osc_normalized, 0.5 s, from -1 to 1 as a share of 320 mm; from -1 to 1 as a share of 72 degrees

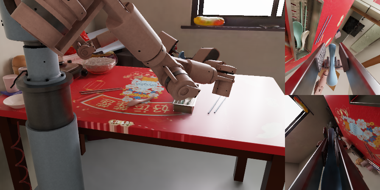R 630 30 188, 21 96 -17, -65 1 -76, 14. L 653 79 171, 44 -81 -39, 65 -2 76, 29. Camera -105 -867 493, 45 81 -38, 87 -49 0

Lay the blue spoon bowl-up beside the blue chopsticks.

[-0.014, -0.070, 0.065, 0.000, 0.000, 0.000, 1.00, -0.028, 0.062, 0.083, 0.000, 0.000, 0.000, 0.26]
